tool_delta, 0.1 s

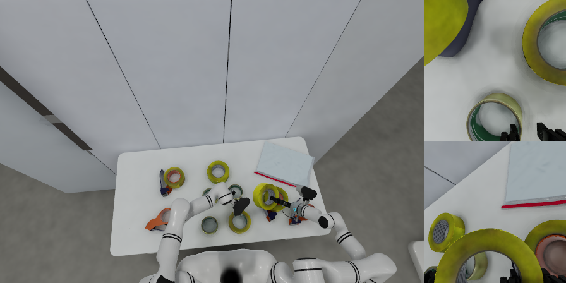R 306 1260 288, -43 79 44, 83 54 -16, 29. L 76 1333 315, 14 97 20, -65 24 -72, 25. Camera 1397, -1 90 45, 100 2 0

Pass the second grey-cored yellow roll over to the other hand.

R505467488506506495471 L508498461499502485537
